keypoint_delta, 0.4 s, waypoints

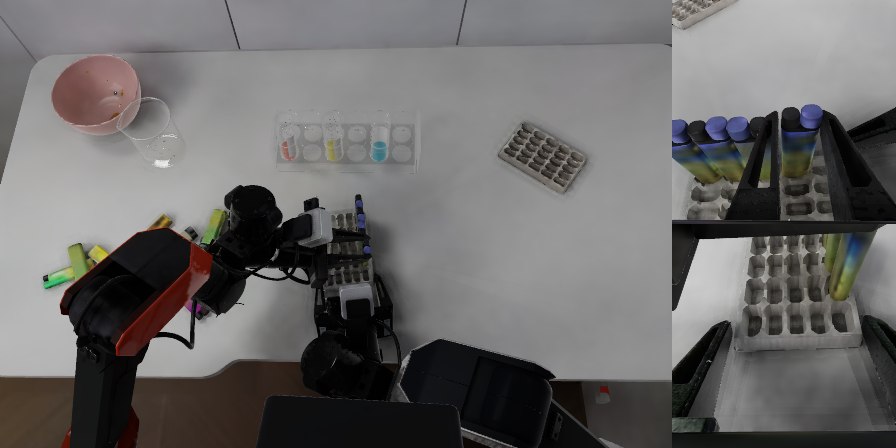R -17 854 270, -11 36 93, 99 1 11, 77. L 4 797 305, 97 22 7, 5 6 -100, 22. Camera 868, -4 92 40, 100 4 0

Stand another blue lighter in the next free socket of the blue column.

R501502499511500502488499499 L499500500501501488500499513
